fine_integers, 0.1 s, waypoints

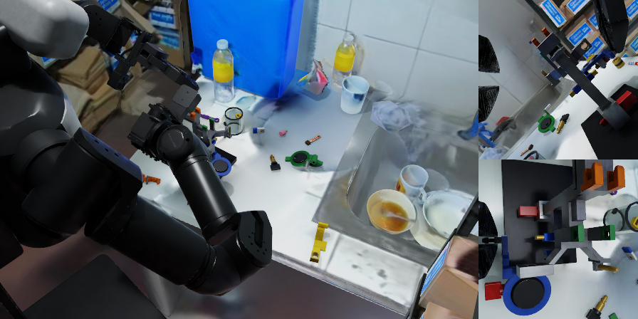R 351 -37 94, 44 9 -89, 16 -99 -2, 7. L 482 90 191, 18 -95 -26, 66 31 -68, 13. Camera -143 -708 1068, 46 46 -76, 71 -70 0
35149,-3728,9435,-29933,-2382,-7066,651,48194,8997,19082,6315,20315,-14368,1258

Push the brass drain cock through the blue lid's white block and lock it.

35476,-3666,10170,-29944,-2394,-7056,0,48220,9018,19100,6318,20319,-14393,1242
